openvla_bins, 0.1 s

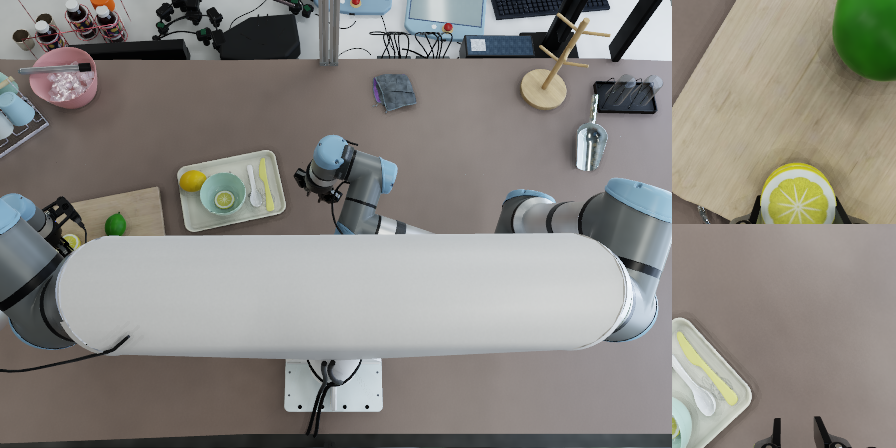R -58 -79 1541, -13 28 95, 86 52 -3, 32. L -783 66 1629, -2 34 94, 70 68 -24, 59. Camera 1591, 1 -35 -94

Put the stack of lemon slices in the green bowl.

128 128 128 128 128 128 92 128 128 128 128 128 128 142
